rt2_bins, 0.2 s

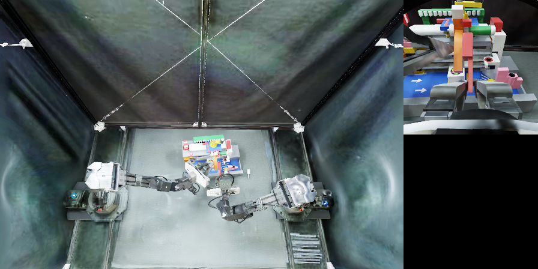R 107 -96 119, 93 7 -37, 7 -100 0, 5. L 152 -53 151, 55 -76 -34, -70 -64 31, 0. Camera -204 28 1219, 43 -3 -90, -1 -100 3

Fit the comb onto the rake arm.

0 127 131 128 128 129 130 255 128 128 128 128 128 128 255
